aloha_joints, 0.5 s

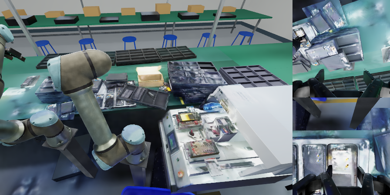R joints 137 -64 97 -121 -94 31, 327 253 817, 1 -6 -100, -29 95 -6, 58. L joints 129 -120 107 -102 -108 35, 252 542 1182, 49 1 -87, -2 100 0, 88. Camera -339 -409 1566, 71 15 -69, 20 -98 -1
[2.257, -2.087, 1.865, -1.772, -1.888, 0.616, 1.00, 2.387, -1.118, 1.689, -2.116, -1.632, 0.534, 0.66]

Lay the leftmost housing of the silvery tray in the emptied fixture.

[2.257, -2.087, 1.865, -1.772, -1.888, 0.616, 1.00, 2.260, -1.371, 1.899, -2.085, -1.630, 0.444, 0.53]
